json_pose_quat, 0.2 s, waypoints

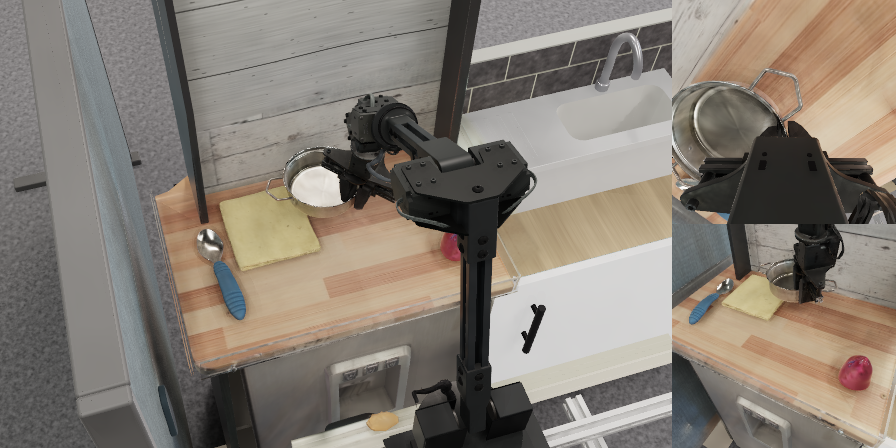R 338 7 60, 9 8 -99, -71 -69 -12, 6. Camera -283 225 897, 56 -18 -81, -30 -96 0
{"arm": {"position": [0.338, 0.007, 0.060], "rotation": [0.055, -0.920, 0.388, -0.024], "gripper": 0.006}}

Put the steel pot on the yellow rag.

{"arm": {"position": [0.334, 0.045, 0.058], "rotation": [0.055, -0.924, 0.378, -0.023], "gripper": 0.000}}
